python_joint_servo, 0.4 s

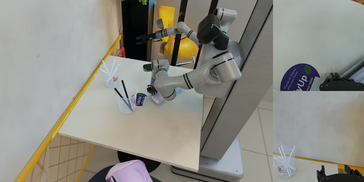R joints 9 114 -57 -86 -110 -52 122, 510 -326 199, 92 26 -30, 27 -96 -1, 64. L joints -55 -102 136 84 122 67 -187, 314 9 24, 11 -27 -96, -89 -45 3, 8. Camera 166 910 963, 20 -67 -71, -96 -28 0
right.servo_j([0.153, 1.994, -0.996, -1.495, -1.916, -0.909, 2.128])
right.gripper.move(0.064)
left.servo_j([-0.967, -1.783, 2.373, 1.461, 2.133, 1.178, -3.267])
left.gripper.move(0.008)

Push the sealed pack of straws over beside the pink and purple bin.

left.servo_j([-0.871, -1.689, 2.409, 1.622, 2.117, 1.212, -3.249])
left.gripper.move(0.007)
